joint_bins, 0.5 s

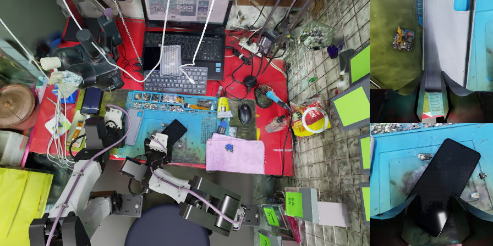R joints 71 110 59 -19 63 68, 247 66 28, 89 -15 -43, -17 -99 0, 53. L joints 8 68 27 -10 11 10, 271 238 29, 64 -11 -76, -13 -99 3, 24. Camera 79 -26 885, 29 1 -96, 7 -100 1

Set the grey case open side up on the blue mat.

126 120 138 109 126 129 153 128 128 128 128 127 128 71
